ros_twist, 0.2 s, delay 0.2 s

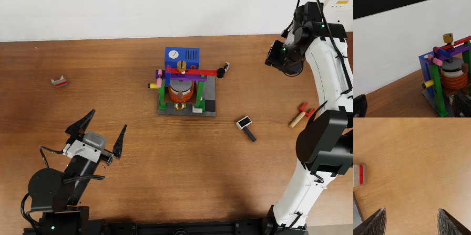R 500 -309 162, 35 0 -94, -39 -91 -15, 46. L 268 185 277, 91 -41 -1, -40 -88 -24, 82. Camera 70 30 787, 37 -2 -93, -3 -100 1

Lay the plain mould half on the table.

right_twist: {linear: {x: 0.082, y: 0.089, z: -0.060}, angular: {x: -0.22, y: -0.09, z: -0.04}}
right_gripper: {position: 0.046}
left_twist: {linear: {x: 0.000, y: 0.000, z: 0.000}, angular: {x: 0.00, y: 0.00, z: 0.00}}
left_gripper: {position: 0.083}
